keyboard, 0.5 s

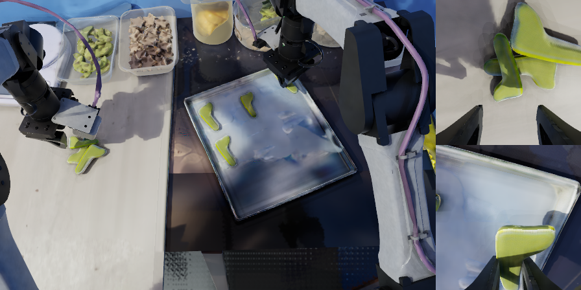R 118 656 499, 0 100 0, 81 0 59, 17. L -340 645 372, 0 100 -3, -17 -3 -98, 43. Camera 688, -4 88 46, 100 5 0

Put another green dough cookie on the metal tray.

R> f13 s1 x14 L> a1 f15
